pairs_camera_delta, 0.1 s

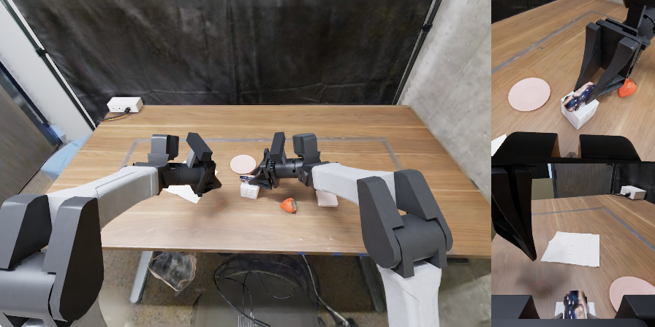R 24 51 729, -92 5 38, 24 -70 67, 25. L -83 66 683, 75 3 66, 52 58 -63, 0. Camera 637, -2 -68 -73

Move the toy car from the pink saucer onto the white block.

R: position x=-3 y=+3 z=+5 rotation rx=-0.2 ry=-0.2 rz=-0.2 grip=-10 | L: position x=+0 y=+0 z=+0 rotation rx=-0.1 ry=+0.0 rz=+0.0
